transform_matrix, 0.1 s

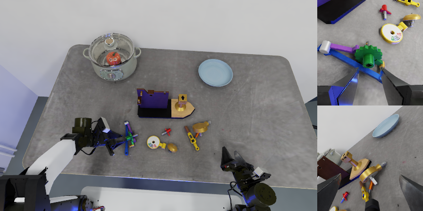R 232 -263 130, 95 22 -22, 2 -75 -67, 88. L 280 192 49, 26 -71 -65, -81 -53 26, 32. Camera 67 23 820, 46 1 -89, 5 -100 1
right matrix: 0.304 0.018 0.952 0.232 -0.630 -0.746 0.215 -0.263 0.714 -0.666 -0.216 0.130; gripper: 0.088
left matrix: 0.533 -0.806 0.257 0.280 -0.461 -0.531 -0.711 0.192 0.709 0.260 -0.655 0.049; gripper: 0.032

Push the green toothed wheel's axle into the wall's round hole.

left matrix: 0.529 -0.808 0.258 0.285 -0.459 -0.529 -0.714 0.184 0.714 0.259 -0.651 0.044; gripper: 0.031
